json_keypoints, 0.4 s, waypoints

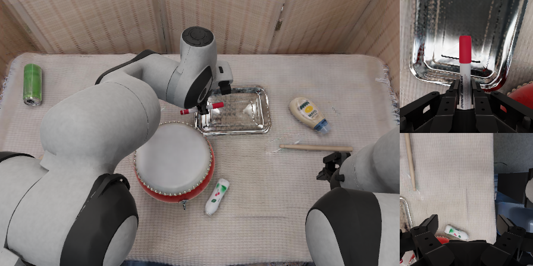R 326 -249 309, -1 1 -100, -100 2 1, 85. L 653 12 69, 0 -1 -100, -97 -24 0, 15. Camera 224 -11 873, 39 3 -92, 4 -100 -1
{"right": {"points": [327.1, -250.4, 429.0, 378.2, -249.5, 308.4, 273.2, -247.9, 309.6]}, "left": {"points": [652.8, 13.4, 189.4, 636.0, 7.6, 69.5, 669.8, 16.1, 69.4]}}

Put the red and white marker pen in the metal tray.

{"left": {"points": [647.0, -44.1, 178.3, 636.5, -46.4, 58.4, 656.2, -43.0, 58.2]}}
